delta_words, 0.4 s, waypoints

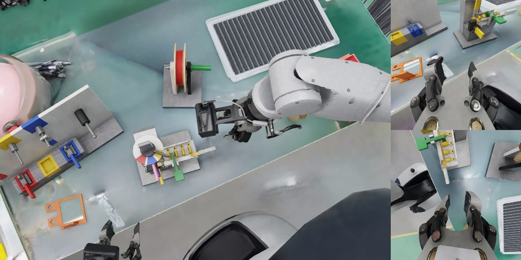R 75 762 200, -40 91 -11, -12 7 99, 35. L -172 835 -23, 8 33 94, 100 1 -9, 54. Camera 891, 0 97 25, 100 0 0

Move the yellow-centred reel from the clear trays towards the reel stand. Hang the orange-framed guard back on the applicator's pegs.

R right 23 up 26 away 89 tipnear 1 cw 26 tipright 6 open 13 L left 102 down 9 near 26 tipnear 11 ccw 18 tipright 1 open 1
